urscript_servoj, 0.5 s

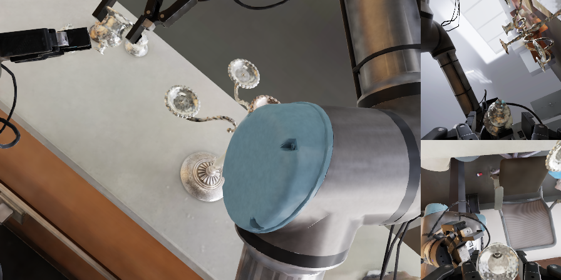R joints 107 -50 42 -30 -59 -148, 440 1 320, -80 29 -53, -43 -89 15, 51. L joints 41 -55 130 -271 -107 -65, 412 35 302, 38 -88 27, 55 -2 -83, 63. Camera 0 -1 847, 50 -25 -83, 15 -92 36
servoj([1.8731, -0.8641, 0.7245, -0.5295, -1.0250, -2.5770]) # right
rq_move(108) # right
servoj([0.7186, -0.9575, 2.2614, -4.7343, -1.8729, -1.1377]) # left
rq_move(73) # left

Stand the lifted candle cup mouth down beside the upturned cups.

rq_move(225) # right
servoj([0.6935, -0.9540, 2.2001, -4.6745, -1.8488, -1.1304]) # left
rq_move(97) # left
